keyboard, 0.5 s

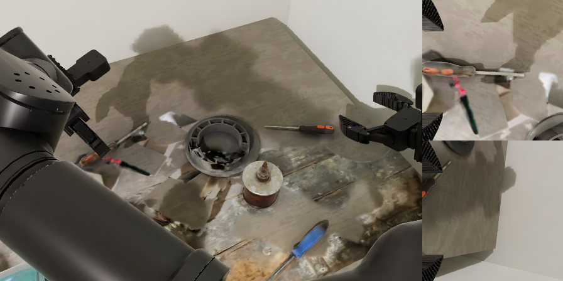R 327 669 626, -53 33 78, 81 -6 58, 105. L -272 721 561, 17 97 17, 71 0 -70, 105. Camera 784, 0 79 62, 100 0 0

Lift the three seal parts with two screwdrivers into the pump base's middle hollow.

R> a54 f29 w18 k3 q22 l9 L> x1
